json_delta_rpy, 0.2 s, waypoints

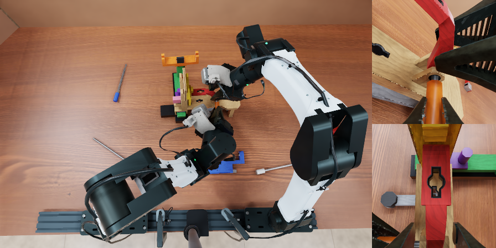R 377 -60 133, -3 59 -81, 100 7 1, 35. L 328 -72 107, 94 -22 -28, 5 -70 71, 13. Camera 62 30 787, 31 0 -95, -1 -100 0

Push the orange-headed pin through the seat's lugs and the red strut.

{"right": {"position": {"x": 0.0, "y": 0.0, "z": -0.1}, "rotation": {"roll": 0.0, "pitch": 0.1, "yaw": 0.0}, "grip": 0.38}, "left": {"position": {"x": 6.5, "y": 0.8, "z": -0.1}, "rotation": {"roll": 0.0, "pitch": -0.1, "yaw": -0.1}, "grip": 0.01}}
